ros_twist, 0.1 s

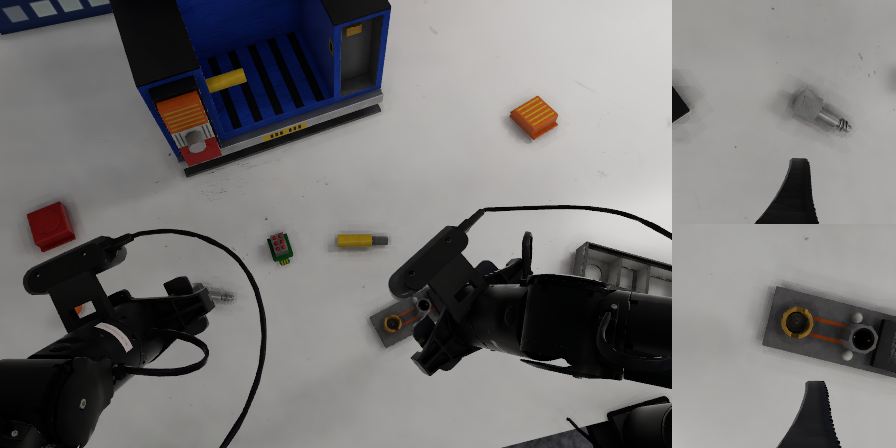R 186 -79 108, 29 13 -95, 48 -88 3, 60. L 253 205 135, 45 -20 -87, 10 -96 27, 64. Camera 91 66 683, 36 -9 -93, -24 -97 0

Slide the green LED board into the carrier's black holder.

right_twist: {linear: {x: -0.010, y: -0.005, z: 0.034}, angular: {x: -0.08, y: -0.08, z: 0.41}}
right_gripper: {position: 0.060}
left_twist: {linear: {x: 0.078, y: -0.117, z: -0.037}, angular: {x: 0.22, y: 0.28, z: -0.11}}
left_gripper: {position: 0.043}
